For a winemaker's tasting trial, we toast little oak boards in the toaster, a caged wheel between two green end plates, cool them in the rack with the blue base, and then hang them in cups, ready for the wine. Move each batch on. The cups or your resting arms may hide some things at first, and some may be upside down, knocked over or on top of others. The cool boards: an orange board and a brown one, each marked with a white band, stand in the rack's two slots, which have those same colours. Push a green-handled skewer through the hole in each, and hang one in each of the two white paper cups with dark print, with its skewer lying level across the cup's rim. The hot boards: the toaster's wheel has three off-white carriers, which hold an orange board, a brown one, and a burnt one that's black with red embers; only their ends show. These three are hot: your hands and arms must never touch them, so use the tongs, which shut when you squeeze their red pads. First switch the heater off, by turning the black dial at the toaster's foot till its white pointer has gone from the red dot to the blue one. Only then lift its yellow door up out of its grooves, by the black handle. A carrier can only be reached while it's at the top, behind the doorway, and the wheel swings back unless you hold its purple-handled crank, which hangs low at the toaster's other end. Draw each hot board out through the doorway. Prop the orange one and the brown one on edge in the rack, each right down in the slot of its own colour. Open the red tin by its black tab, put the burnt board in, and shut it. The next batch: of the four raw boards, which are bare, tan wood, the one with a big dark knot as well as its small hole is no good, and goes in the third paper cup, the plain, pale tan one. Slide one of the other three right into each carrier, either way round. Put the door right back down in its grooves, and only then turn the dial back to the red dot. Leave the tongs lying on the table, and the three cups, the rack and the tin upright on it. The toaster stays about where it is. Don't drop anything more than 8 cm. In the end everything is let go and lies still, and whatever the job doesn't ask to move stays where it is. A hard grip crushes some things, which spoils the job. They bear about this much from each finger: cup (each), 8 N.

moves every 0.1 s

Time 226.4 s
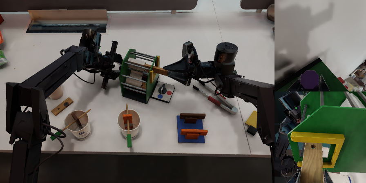C555 R518649372400502503502600504025 L484671394559572537530438573018

R497502501 L499502498
L500501498
R503501499 L499502498
R503501499 L499502498
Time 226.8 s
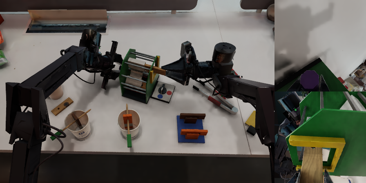C555 R517649372400502504503600504025 L484671394559572537529438573018

R502501499 L500502498
R501501500 L500502498
L499502498
L499502498
L500501498
L500501498
R496500501 L500502498
R492500503 L500501498
R489500504 L500501498
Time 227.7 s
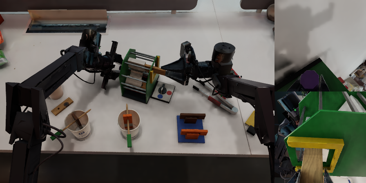C555 R516650373400502503502600504025 L484671394559572537529438573018

R489500504 L499501498
R490500504 L500502498
R493500503 L500502498
R493500502 L500501498
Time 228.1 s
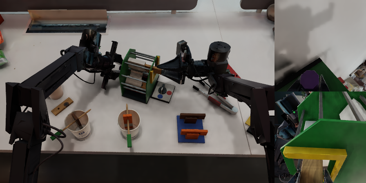C555 R513650374400502503502600504025 L484671394559572537529438573018

R492500503 L500502498
R491501503 L500502498
R493501502 L500501498
R497501501 L499501498
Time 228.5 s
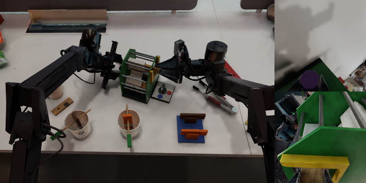C555 R511650374400502503502600505025 L484671394559572537529438573018

R498501501 L500501498
R498501500 L500501498
L500502498
L499502498
L500501498
L500501498
L500501498
L499502498
L500501498
L500501498
L500501498
R499500500499501500514 L499502498
R499500500499501500509 L500501498
R499500500500500500507
